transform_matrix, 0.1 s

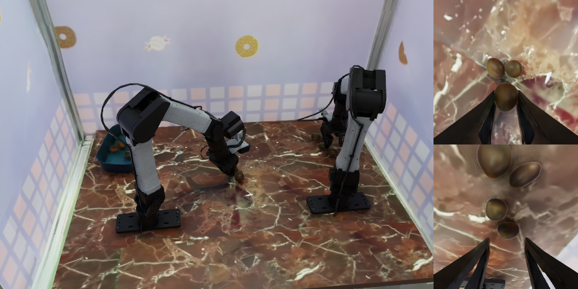R 256 -384 51, -3 1 -100, 13 -99 -1, 56. L 160 36 55, 15 -27 -95, -87 -50 0, 35. Camera -772 191 944, 77 -10 -63, -12 -99 0
right matrix: 0.991 0.132 -0.027 0.256 0.133 -0.991 0.008 -0.384 -0.026 -0.012 -1.000 0.051; gripper: 0.056
left matrix: 0.473 -0.868 0.150 0.160 -0.825 -0.496 -0.272 0.036 0.311 0.004 -0.951 0.055; gripper: 0.035

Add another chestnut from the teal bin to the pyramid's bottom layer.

right matrix: 0.991 0.130 -0.022 0.257 0.131 -0.991 0.017 -0.387 -0.020 -0.019 -1.000 0.044; gripper: 0.057
left matrix: 0.446 -0.869 0.214 0.159 -0.781 -0.495 -0.381 0.032 0.437 0.003 -0.899 0.047; gripper: 0.030
